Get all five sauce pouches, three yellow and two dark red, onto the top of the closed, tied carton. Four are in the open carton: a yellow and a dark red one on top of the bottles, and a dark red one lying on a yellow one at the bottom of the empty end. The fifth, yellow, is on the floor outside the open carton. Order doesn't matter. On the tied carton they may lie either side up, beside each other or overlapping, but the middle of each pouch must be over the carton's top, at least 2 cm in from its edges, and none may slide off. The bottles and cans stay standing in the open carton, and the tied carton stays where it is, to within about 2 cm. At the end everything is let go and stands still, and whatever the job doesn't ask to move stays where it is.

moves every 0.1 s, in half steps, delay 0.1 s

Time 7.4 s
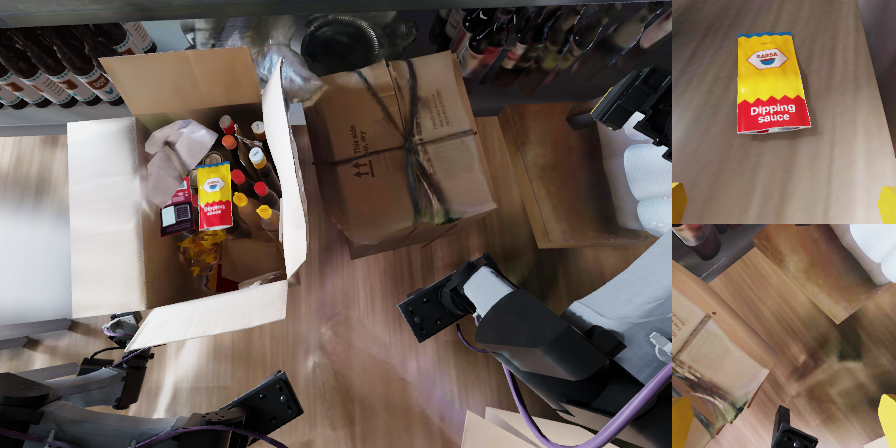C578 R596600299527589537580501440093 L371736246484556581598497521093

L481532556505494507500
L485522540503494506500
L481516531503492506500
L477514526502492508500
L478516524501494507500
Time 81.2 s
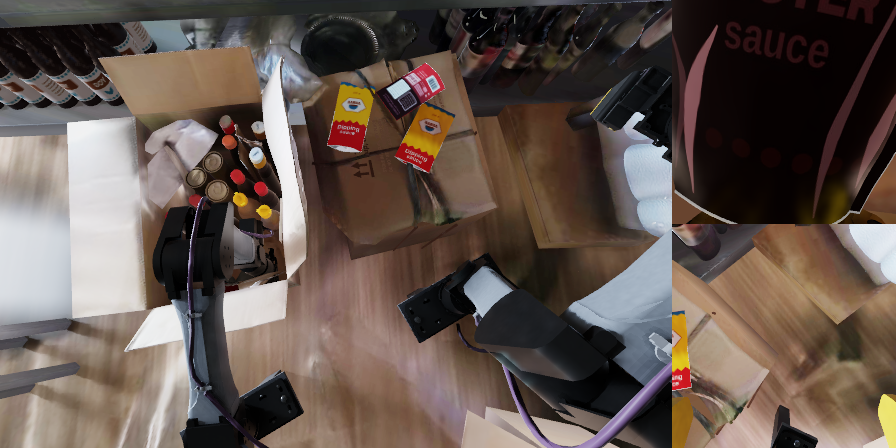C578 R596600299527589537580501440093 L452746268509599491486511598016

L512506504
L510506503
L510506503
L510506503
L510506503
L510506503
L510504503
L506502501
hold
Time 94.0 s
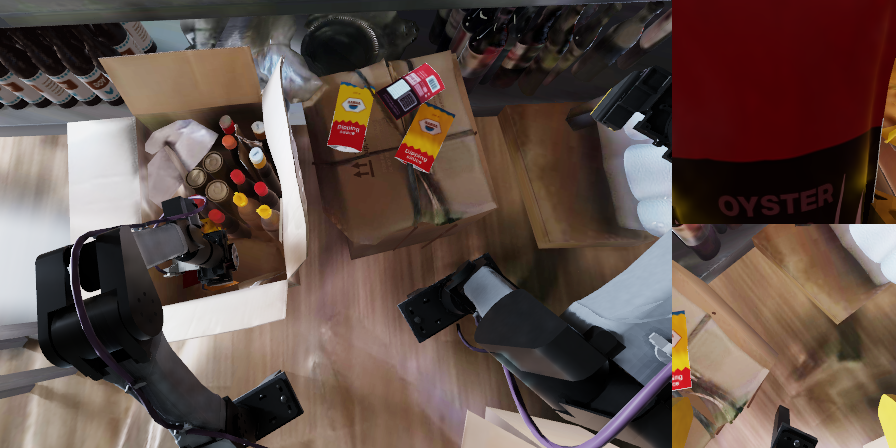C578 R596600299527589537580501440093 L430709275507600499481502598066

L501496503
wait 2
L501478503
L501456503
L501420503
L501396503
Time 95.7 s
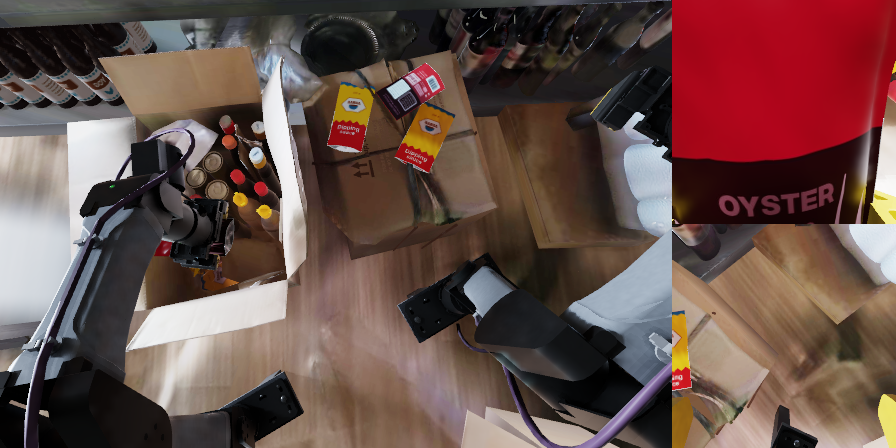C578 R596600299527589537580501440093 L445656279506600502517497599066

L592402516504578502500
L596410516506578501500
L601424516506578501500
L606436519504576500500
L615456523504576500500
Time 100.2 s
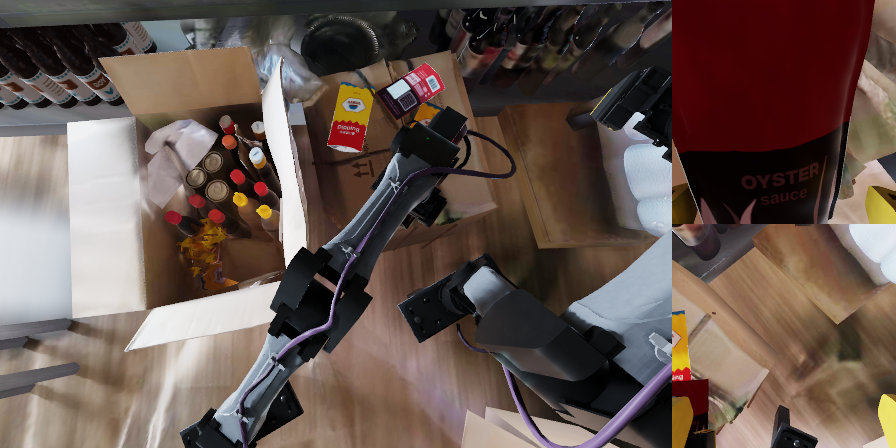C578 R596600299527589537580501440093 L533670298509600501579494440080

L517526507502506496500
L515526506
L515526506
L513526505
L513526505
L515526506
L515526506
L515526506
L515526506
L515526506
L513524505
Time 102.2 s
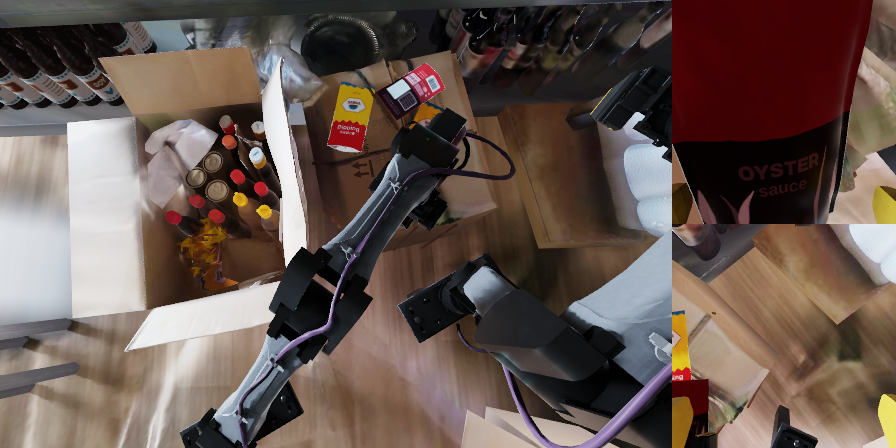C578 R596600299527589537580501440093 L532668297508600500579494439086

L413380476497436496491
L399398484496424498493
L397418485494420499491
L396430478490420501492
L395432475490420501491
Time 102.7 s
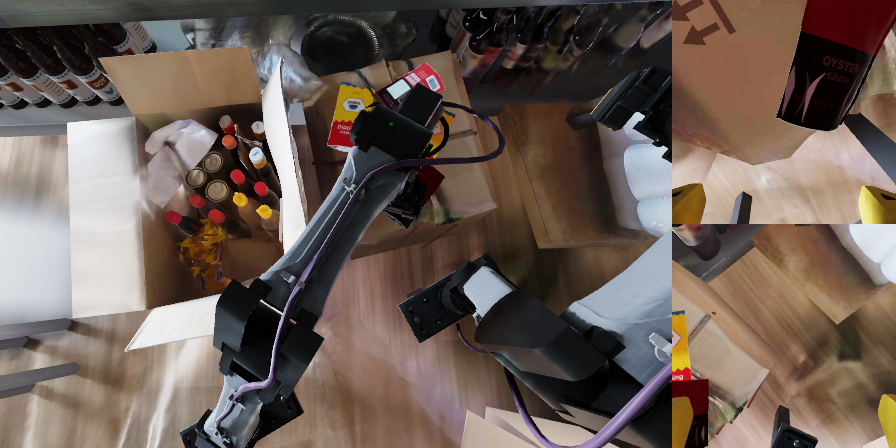C578 R596600299527589537580501440093 L518649293510599503595492471072

L392432473493420501492
L382438470493420501492
L376442469493420501495
L371454469493420501495
L366466466493420501500
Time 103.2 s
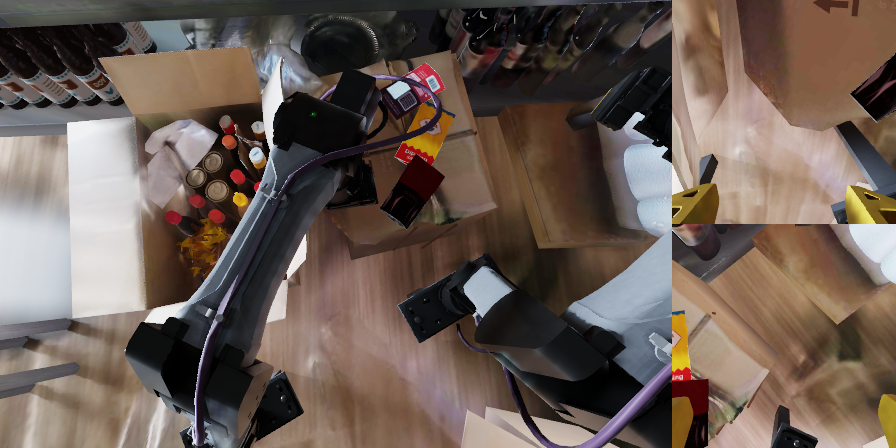C578 R596600299527589537580501440093 L498638290508600503598491517059

L361480463493422501500
L358486464495422502500
L365496468496424500500
L371502473497424501500
L383512477500424500500
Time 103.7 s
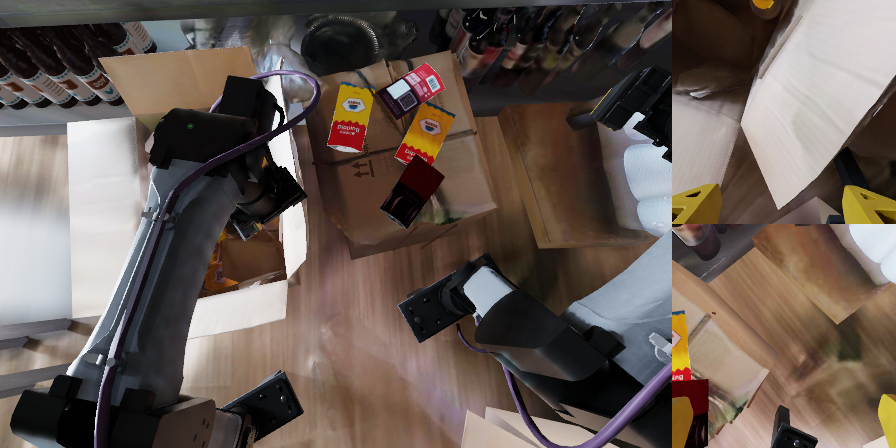C578 R596600299527589537580501440093 L471637284506600500579495561057

L389520483502426501500
L397526485504426502500
L401530490505426503500
L405534490505424503500
L409538492505424503500
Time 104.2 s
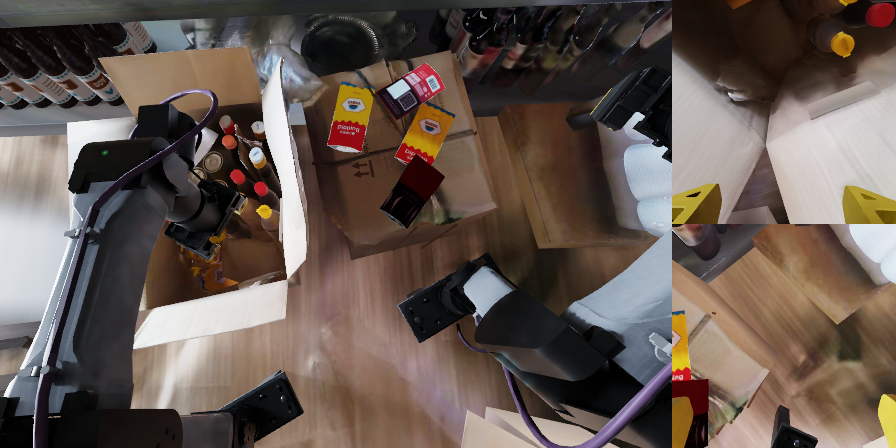C578 R596600299527589537580501440093 L450643280507600498543499590057

L409546492507424504500
L408554493507424504500
L413576492504428505500
L417594494504434505500
L438608496503454504500
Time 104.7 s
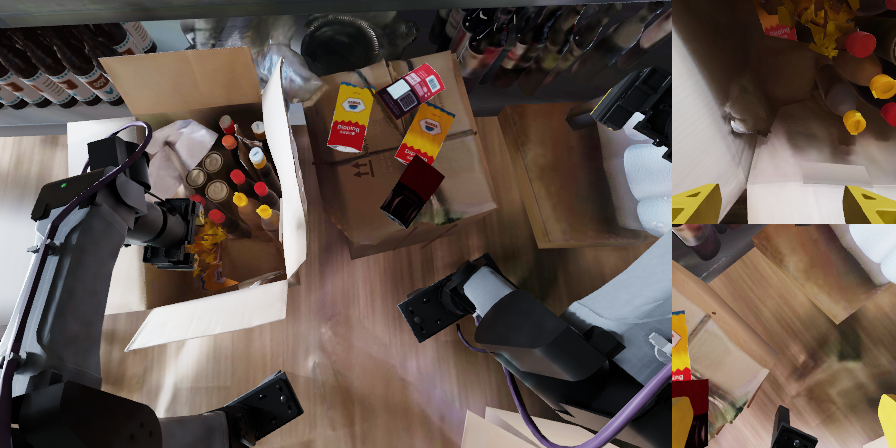C578 R596600299527589537580501440093 L434654276506600500500500600057

L455618499503470504500
L471600503503484504500
L478580504504490505500
L478548506506492506500
L483528502504492505500
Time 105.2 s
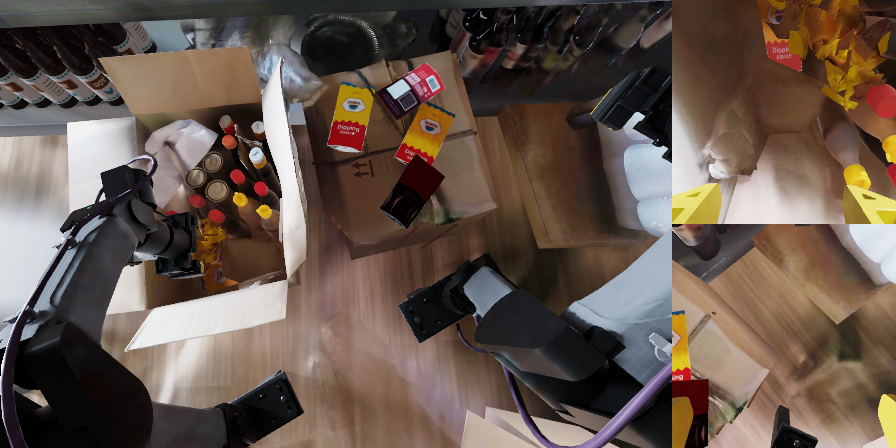C578 R596600299527589537580501440093 L428672275506600501486500599057

L486518497501494503500
L488516493498494504500
L490516490496494503500
L489516487496494503500
L489516487496494503500
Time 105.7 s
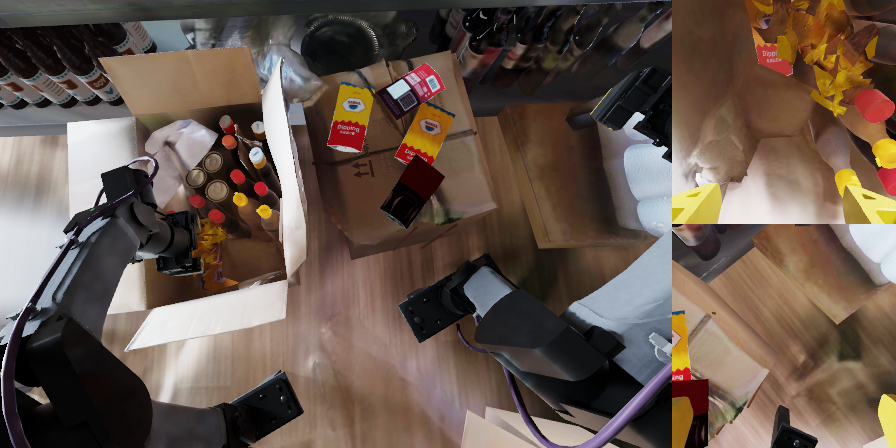C578 R596600299527589537580501440093 L427673277505600504486497599057

L489516487495494502500
L490516485495494502500
L490516485495494502500
L490516485495494502500
L490516485495494502500
L490516485495494502500
L492516486495494502500
L495512488496496503500
L497506494
L495502497
L494500499
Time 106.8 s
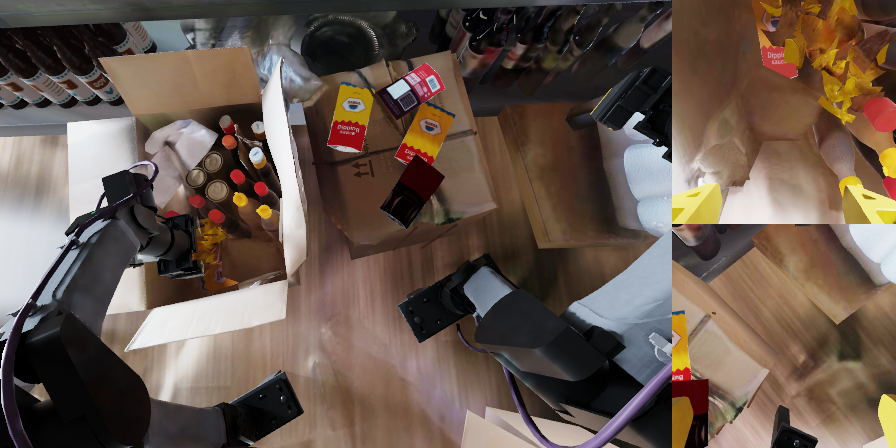C578 R596600299527589537580501440093 L427674276506600503484498599057

L495500497
L495500497
L495500497
L495500497
L495500497
L496500498
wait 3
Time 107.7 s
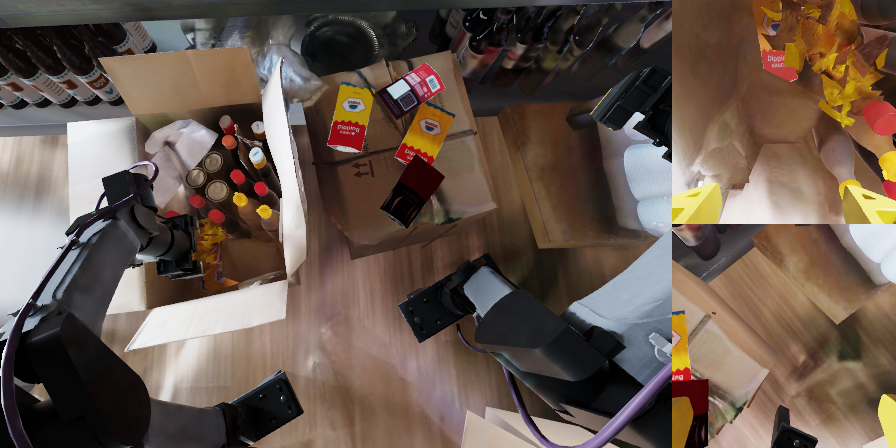C578 R596600299527589537580501440093 L426675275504600502484498599057

hold
L500520500
L503542499
L504568500
L505586503
L504576509
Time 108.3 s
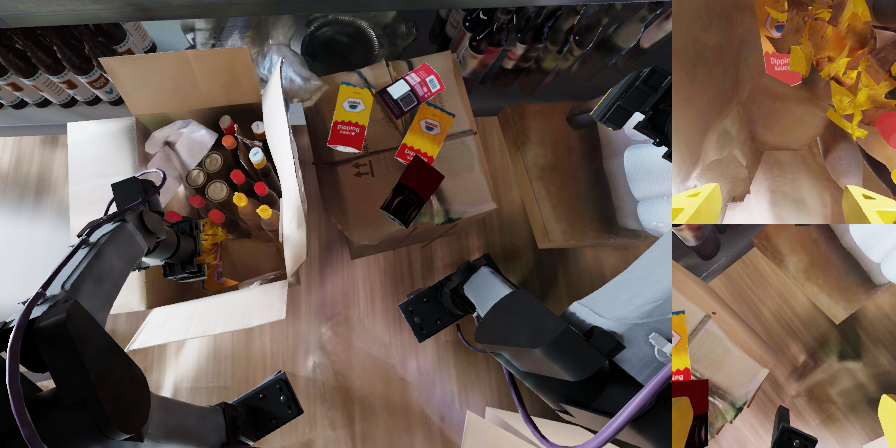C578 R596600299527589537580501440093 L427681274505600501483500599057

L504576514
L502576517506500501500
L502586517506500501500
L504566514
L506566515506502501500
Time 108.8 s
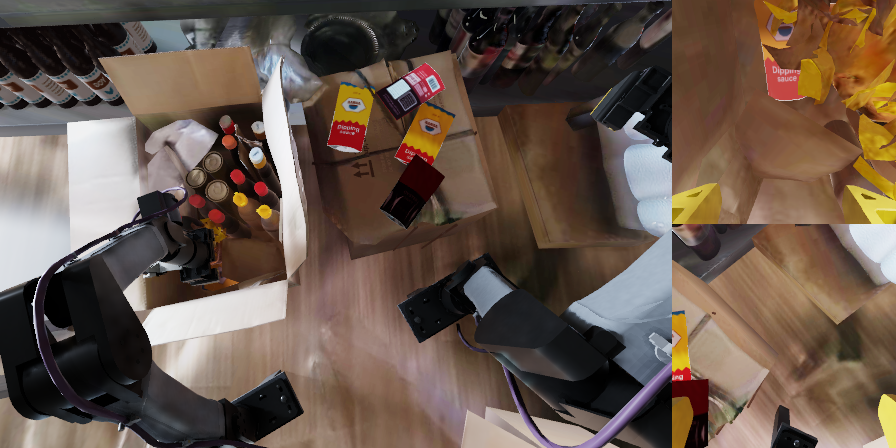C578 R596600299527589537580501440093 L427698273505600499482502598057

L506568519506502501500
L507584517506502501500
L509566512
L508564515506504501504
L506566522508504502500
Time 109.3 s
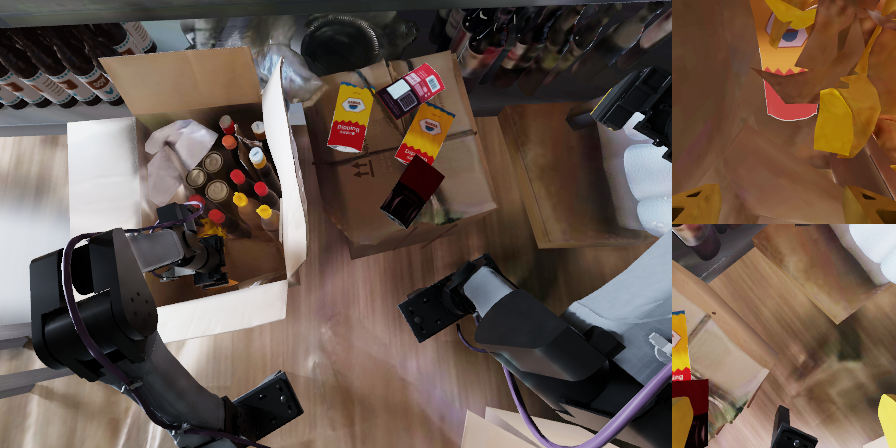C578 R596600299527589537580501440093 L427712272505600499481502598058

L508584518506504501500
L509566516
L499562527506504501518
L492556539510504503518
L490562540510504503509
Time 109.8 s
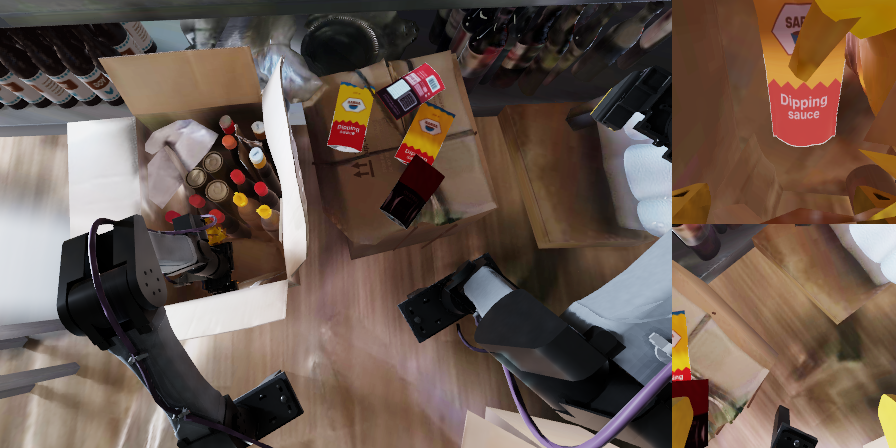C578 R596600299527589537580501440093 L428726270506600498481503598073

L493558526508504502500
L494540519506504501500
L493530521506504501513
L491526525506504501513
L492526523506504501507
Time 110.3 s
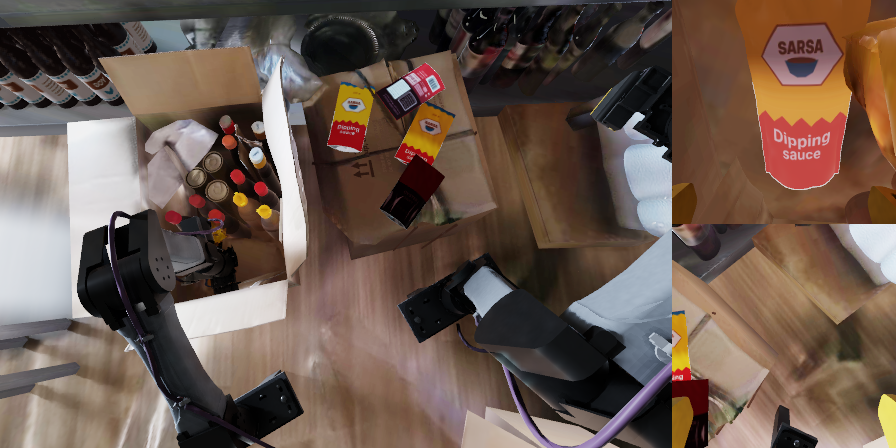C578 R596600299527589537580501440093 L428736272505600500481501598086

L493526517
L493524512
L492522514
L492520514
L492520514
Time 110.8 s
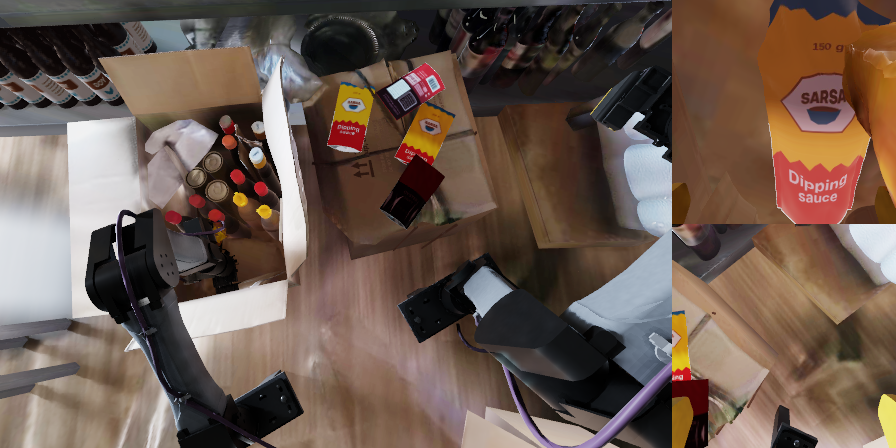C578 R596600299527589537580501440093 L427740273505600500481500598090

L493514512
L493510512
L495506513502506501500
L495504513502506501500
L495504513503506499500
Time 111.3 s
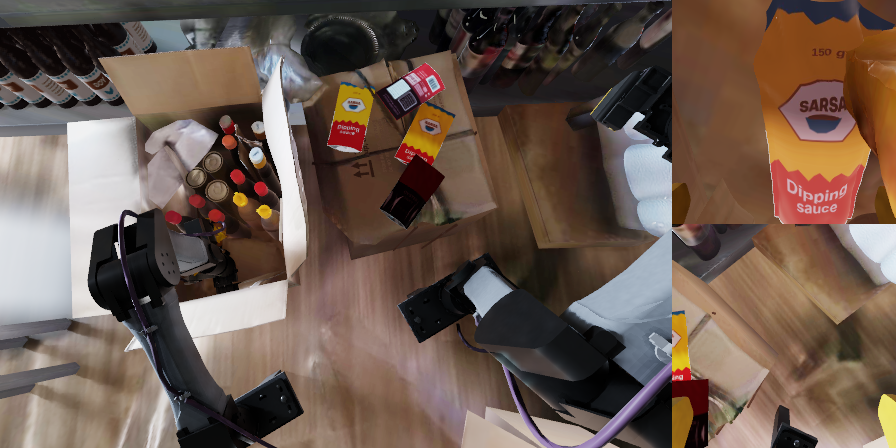C578 R596600299527589537580501440093 L427742273505600501481500598090

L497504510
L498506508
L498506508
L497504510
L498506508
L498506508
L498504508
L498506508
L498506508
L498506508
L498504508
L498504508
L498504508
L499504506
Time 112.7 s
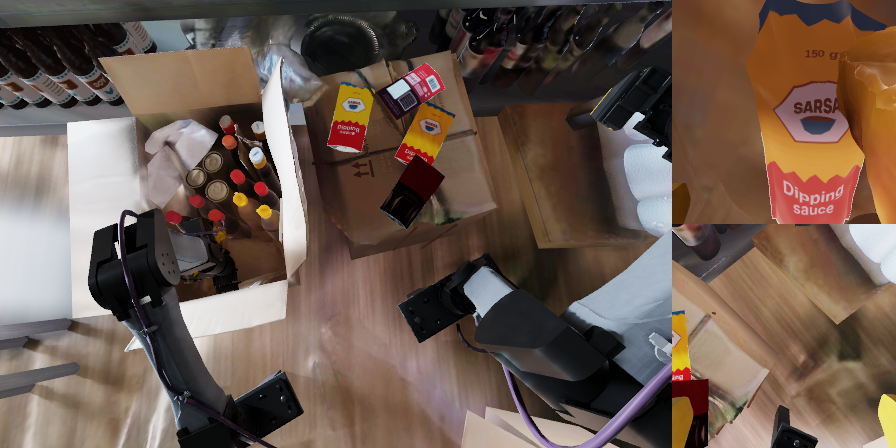C578 R596600299527589537580501440093 L427742273504600501482500598090

L499504506
L499504506
L499504506
L499502506
L499502506
L499502506
L509504509505502503500
L519506510510500507500
L536512517516496513496
L551516519516494516500
L557520533519494515500
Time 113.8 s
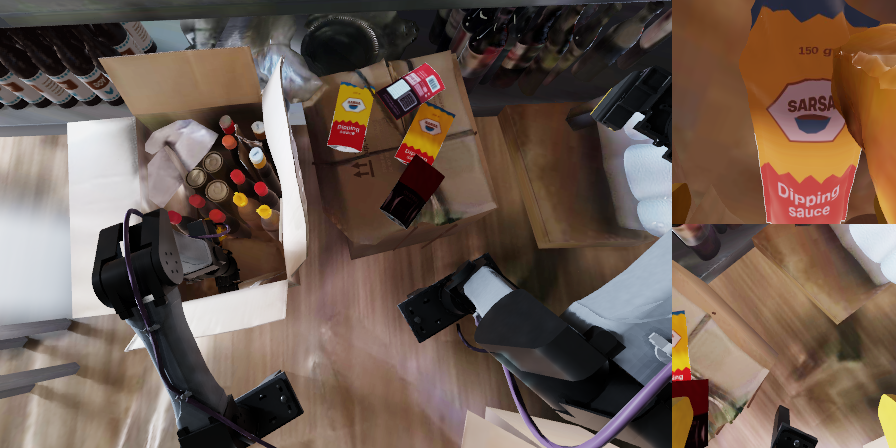C578 R596600299527589537580501440093 L428743274501600505481495598088

L554522543519494515500
L541534538517492511500
L533544532511492508500
L517546527511494506500
L504540530509494505500
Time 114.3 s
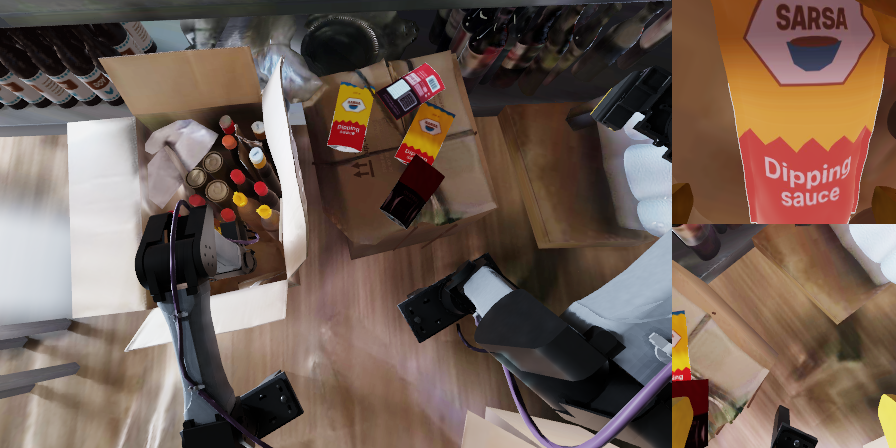C578 R596600299527589537580501440093 L438750278494599512480487597087

L499530527509496505500
L503526520505498503500
L505520512
L505514512
L505512512
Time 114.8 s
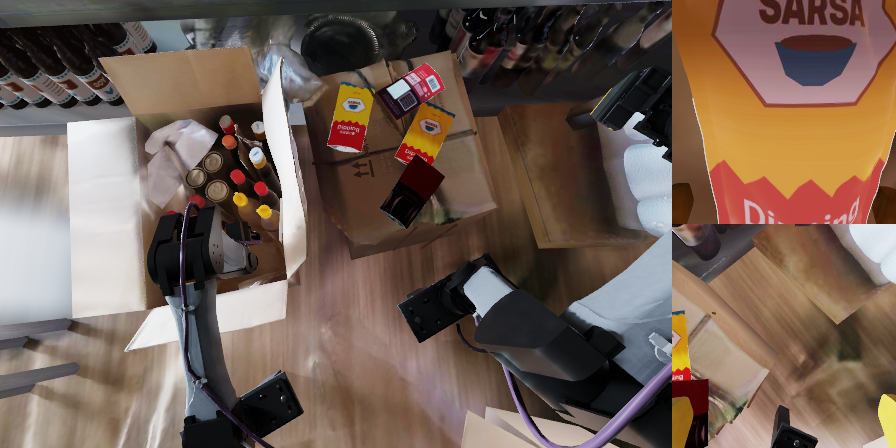C578 R596600299527589537580501440093 L437755280493599514478485596087

L505512512
L505512512504500502495
L505512512504500502495
L505512512504500502491
L506512510504500502491
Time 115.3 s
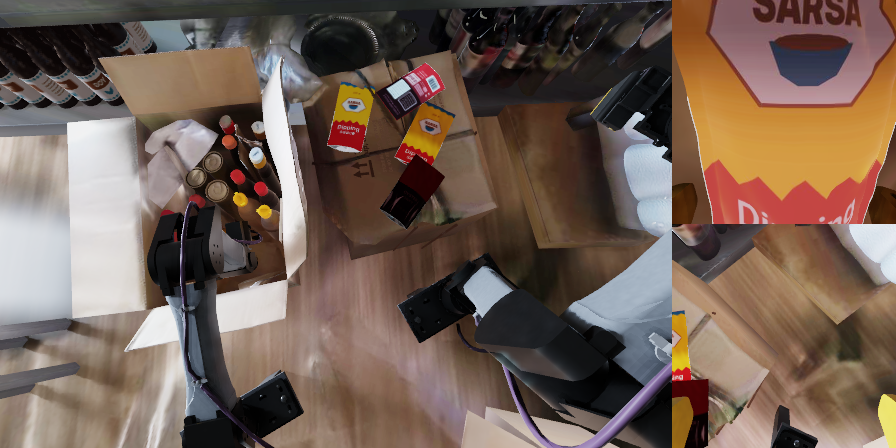C578 R596600299527589537580501440093 L437755280493599513478485596081

L506512510504502502491
L507512508504502502491
L508512507504502502491
L508510507504502502491
L508510507504502502491
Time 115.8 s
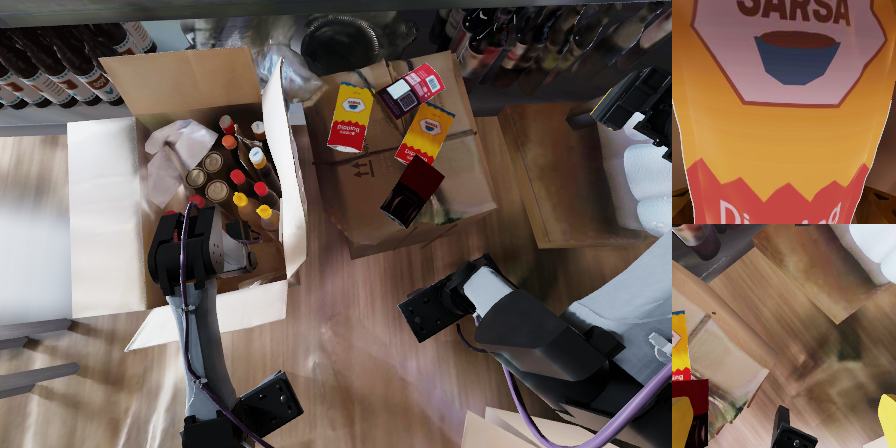C578 R596600299527589537580501440093 L437755280493599514478485596068

L508510507504502502491
L508510507504502502491
L508510507504502502491
L508510507504502502491
L508510507504502502495
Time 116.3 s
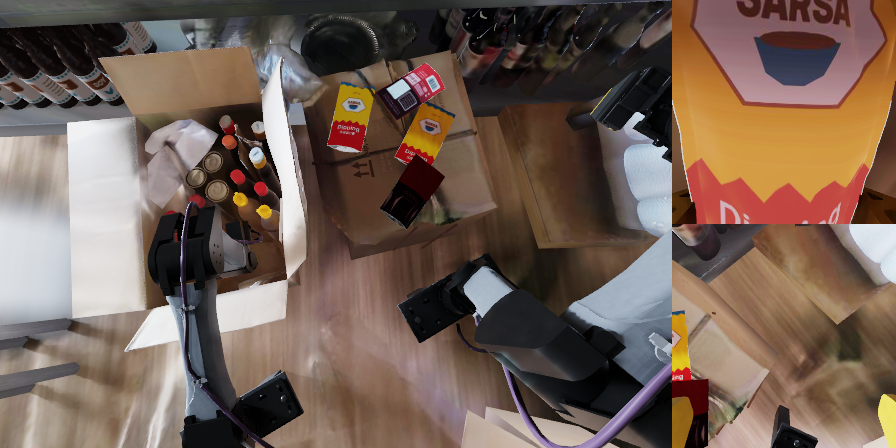C578 R596600299527589537580501440093 L437755280493599514478485596063

L508510507504502502495
L509500505504502502495
L512490504504502502506
L516468500
L520446497
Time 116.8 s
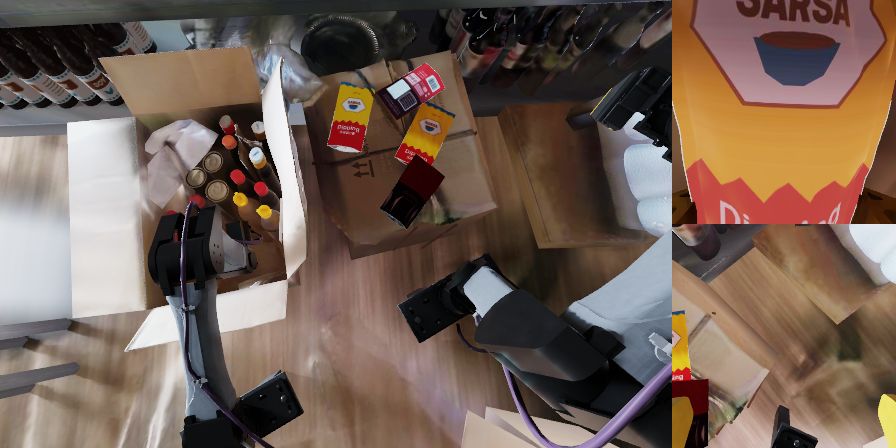C578 R596600299527589537580501440093 L437755280492599515478484596063

L523412503
L519384528506500501500
L513366552512500502500
L509362559512500502500
L510368540508502502500
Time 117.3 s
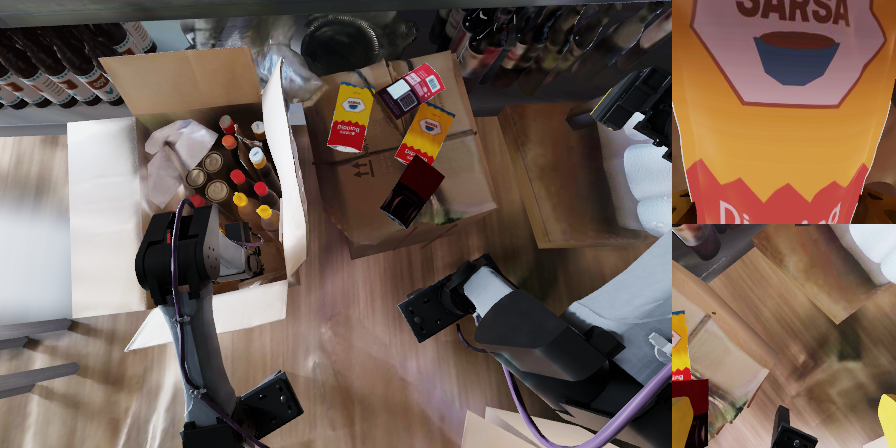C578 R596600299527589537580501440093 L440741278493599514478485596063

L511376517
L512380504
L510380503
L510388507
L510396507
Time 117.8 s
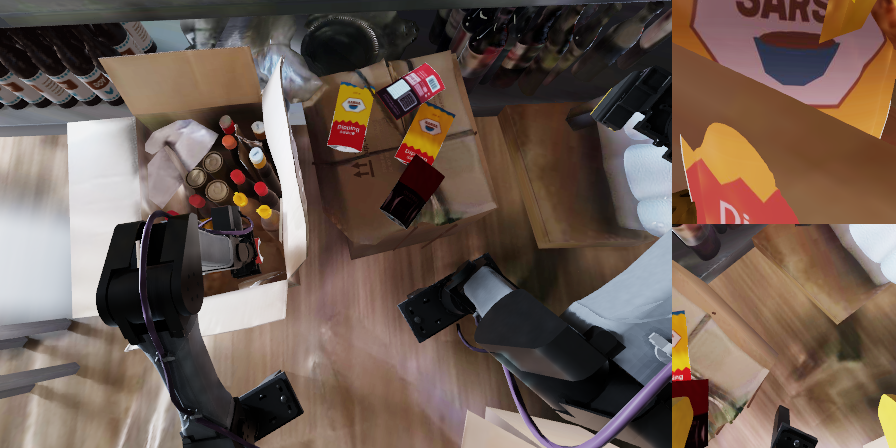C578 R596600299527589537580501440093 L440720282492598517478482596063

L510428499
L511456492
L512474491
L511480492
L510478499
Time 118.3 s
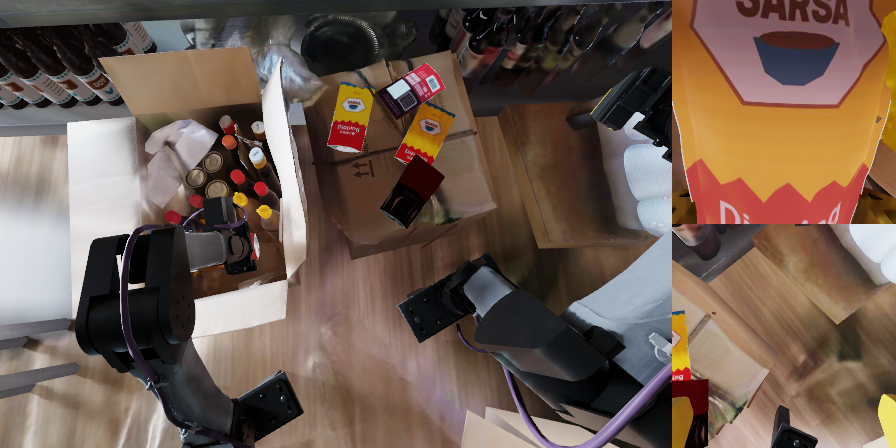C578 R596600299527589537580501440093 L440712282493599515478483596063

L509478505
L508476507
L508476507
L508476507
L508476507
L508476507
L508476507
L507478508
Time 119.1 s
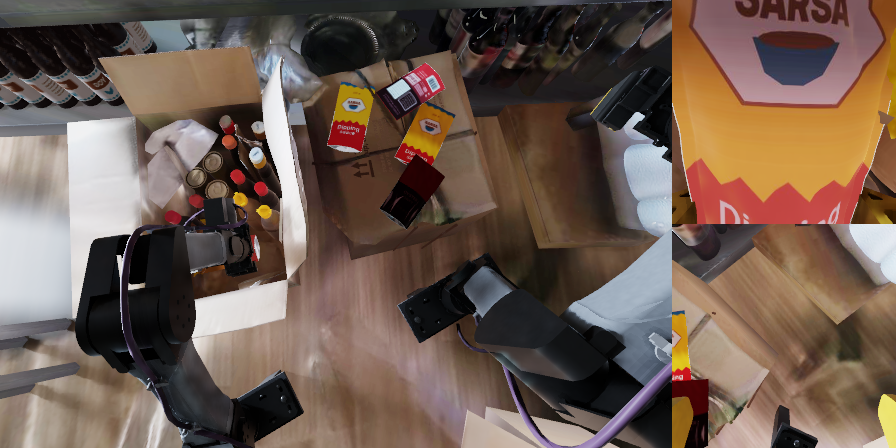C578 R596600299527589537580501440093 L441711281493599514478484596063

L504482509
L502488505
L500488504
L500488504
L500488504
L502488505
L502488505
L501490507
L500492504
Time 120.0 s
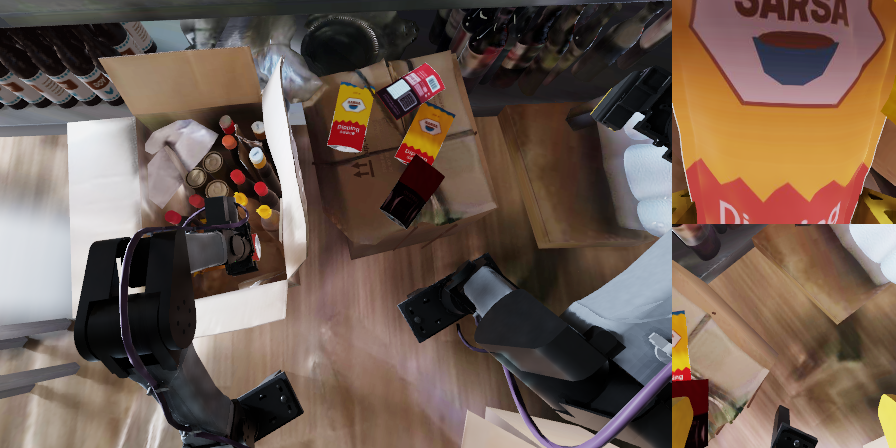C578 R596600299527589537580501440093 L442710282493599515479484596063

L500492504
L500492504
L500492504
L500470504
L500450504
L499416506
L500394504
L503376499499502502500
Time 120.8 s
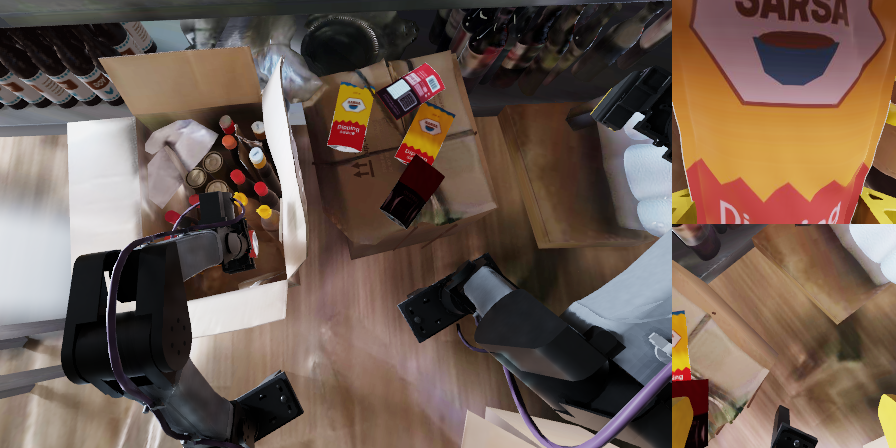C578 R596600299527589537580501440093 L441701283492598517479482596063

L506364494495506502500
L515360497493516501500
L525354504493528501500
L538356505492546502500
L550360500489558503500
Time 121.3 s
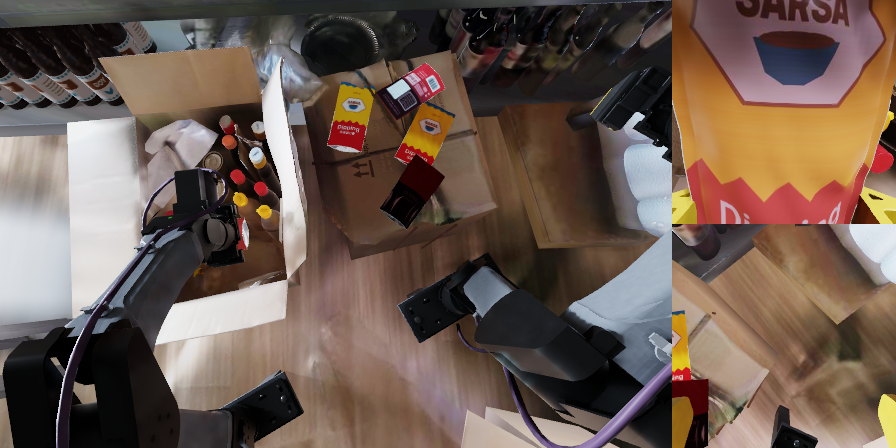C578 R596600299527589537580501440093 L443674284492598519485480597063

L559370496487570502500
L564378496486576501500
L570390497487578500500
L576400498488580498500
L585414498490582497500
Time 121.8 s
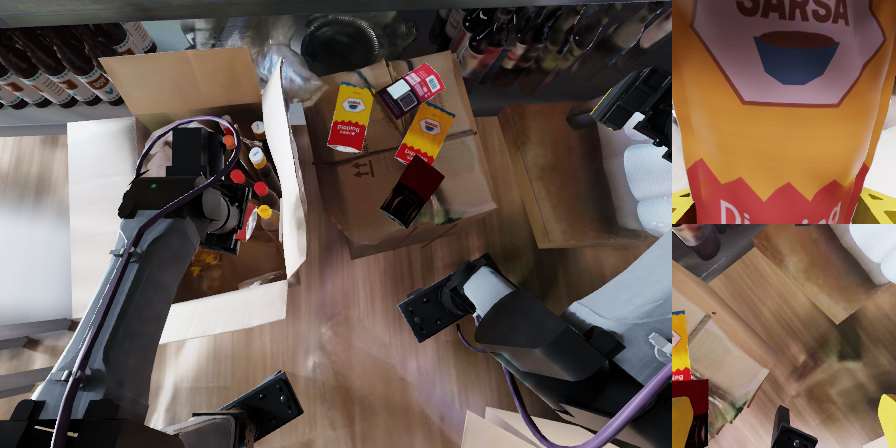C578 R596600299527589537580501440093 L454650286495598517525485596063

L589426500491582495500
L594444503493582496500
L595458508493582496500
L600478513491580495500
L605490516491580495500
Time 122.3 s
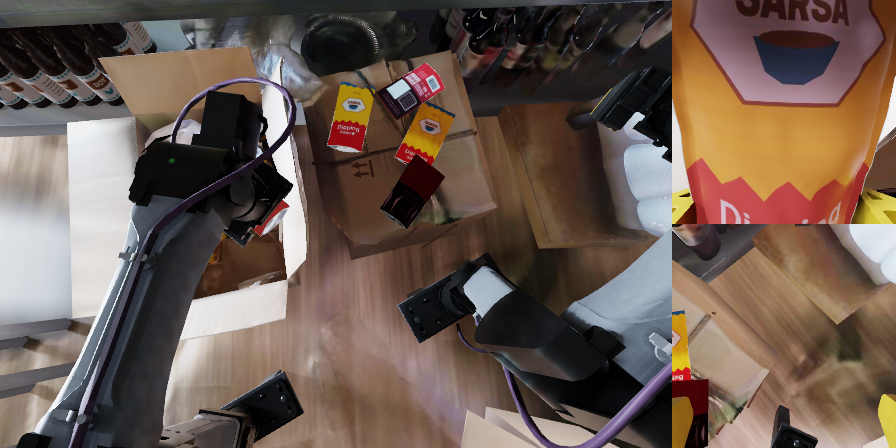C578 R596600299527589537580501440093 L470635287502599516567487573063

L609500518494580494500
L610502519495580493500
L611506522497580494500
L612510524497580494500
L608522522497582494500
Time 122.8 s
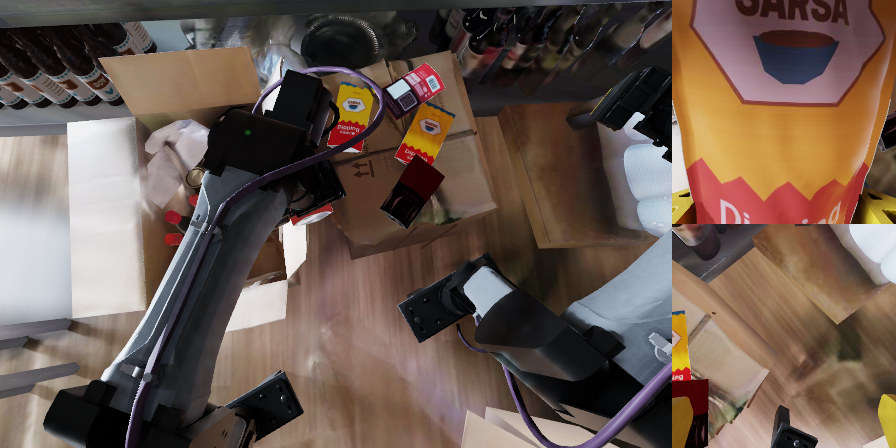C578 R596600299527589537580501440093 L489634289507599512593490535063

L605528520495582493500
L594546519495582493500
L588560518495580493500
L566596513493578492500
L551622514491578491500
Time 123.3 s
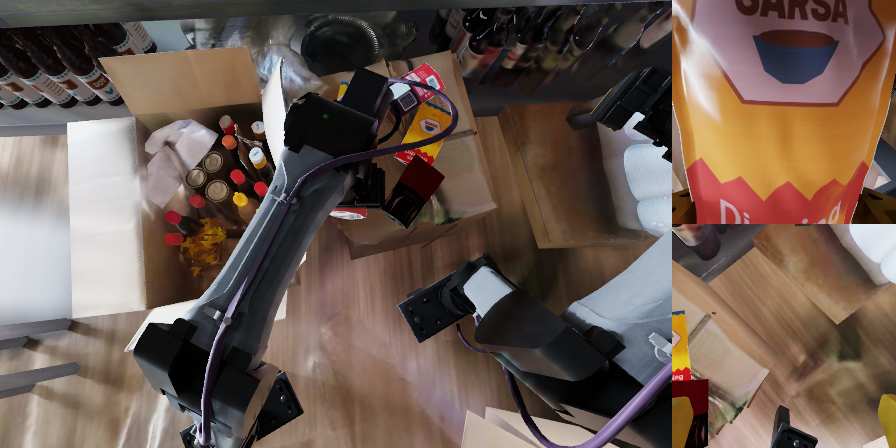C578 R596600299527589537580501440093 L504640291509599505599491490063

L537632516494564490500
L531636519495552488500
L530618521498536487500
L531596523501524485500
L531574523504514484500
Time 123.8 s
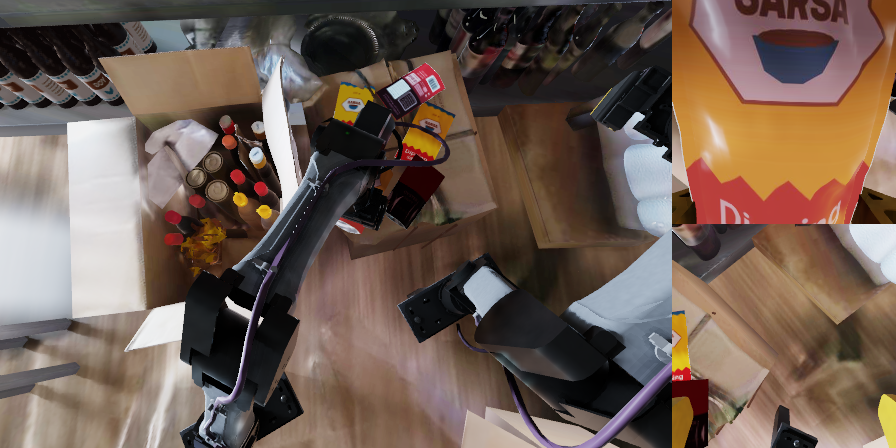C578 R596600299527589537580501440093 L506660290507600495592491461063

L528560520503510486500
L527550517500508487500
L525546513498506487500
L524542511498506487500
L521540507495506488500
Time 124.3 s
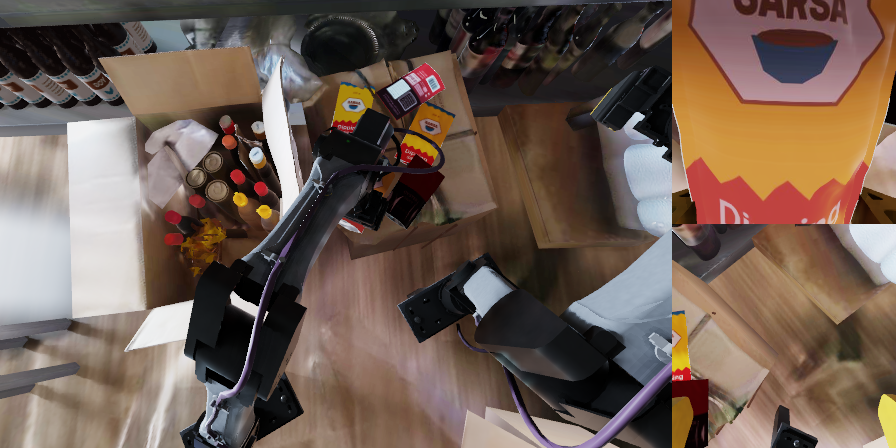C578 R596600299527589537580501440093 L507665292509600498590491458063

L520536504495506488515
L520534504495504488515
L520534504495504488510
L519534503494504490500
L518534501494504490500
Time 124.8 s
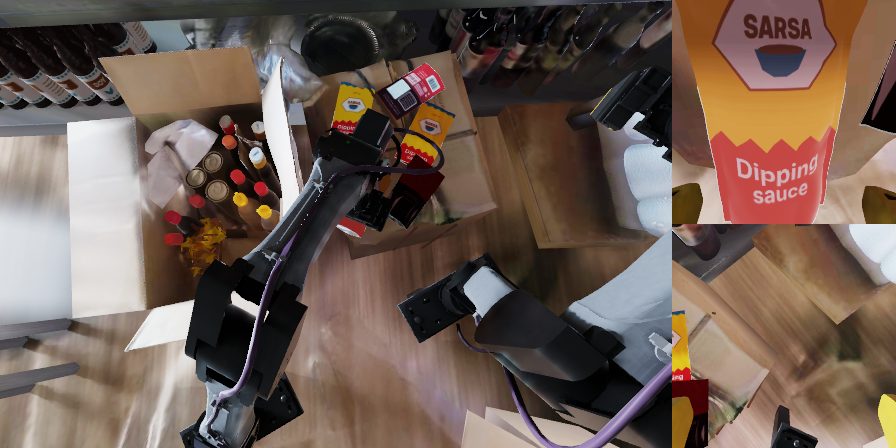C578 R596600299527589537580501440093 L508666293510600499590491457077

L516534500493504492500
L516534500493504492500
L516534500493504492500
L516534500493504492500
L516534500493504492500
L516534500494504490500
L516534500494504490500
L514532499493504492500
L512530499492504493500
L512530499494504494500
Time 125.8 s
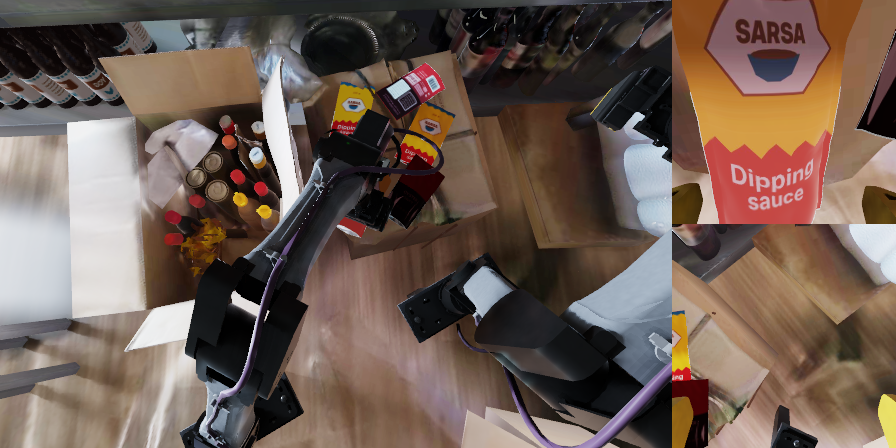C578 R596600299527589537580501440093 L508667293511599499590490457077

L511526501494504494500
L512524502495504493500
L511524501495504493500
L512524504495502493500
L512524504497502494500
L511522501497502494500
L511524501494502494500
L509524500494502494500
L509524500494502494500
L510522503497502494500
L510522503497502494500
L510524503496502495500
L509524500494502494500
L509524500494502494500
L511522501494502494500
L510522503497502494500
L508502502497502494500
L506480501497502494500
L504440500496504495500
L501402498496504495500
L501364498504510497495
